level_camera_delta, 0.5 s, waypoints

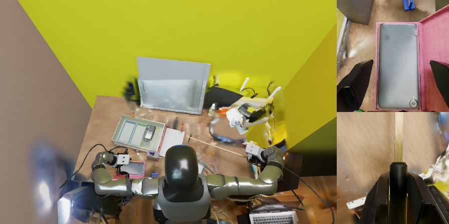R 406 1045 315, -31 94 14, 41 0 91, 18. L -240 1081 290, 58 81 -5, -7 -1 -100, 72. Camera 1156, -2 87 50, 100 2 0

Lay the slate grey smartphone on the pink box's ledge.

R500500500500500500482 L501499503502499500499
